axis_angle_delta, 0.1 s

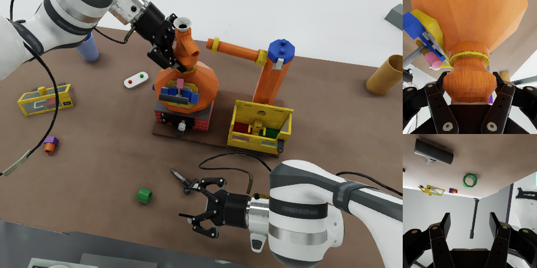R 277 65 104, 5 93 -36, -99 0 -15, 62. L 619 126 240, -8 -70 -71, 99 -12 1, 73. Camera 140 4 763, 45 8 -89, 19 -98 1

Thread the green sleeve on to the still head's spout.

right position: 0.1 4.8 -3.8; rotation: -0.54 0.55 -0.64 9.2; gripper: 6.2
left position: 0.0 0.0 0.0; gripper: 3.3
